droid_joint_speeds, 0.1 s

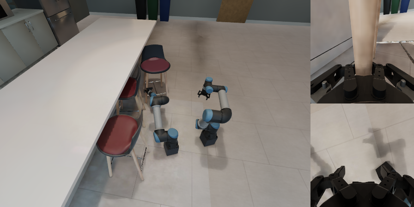R joints -204 -116 115 -89 -89 18, 332 -245 468, 0 2 -100, -67 -74 -2, 85. L joints -187 -24 69 -205 -72 1, 939 356 235, 92 21 -33, 17 -98 -13, 15. Camera -834 661 1746, 68 -17 -71, -25 -97 0

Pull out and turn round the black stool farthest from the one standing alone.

[0.00, 0.00, 0.00, 0.00, 0.00, 0.00, 0.00, -0.01, -0.06, 0.14, -0.08, 0.05, -0.02, 0.82]
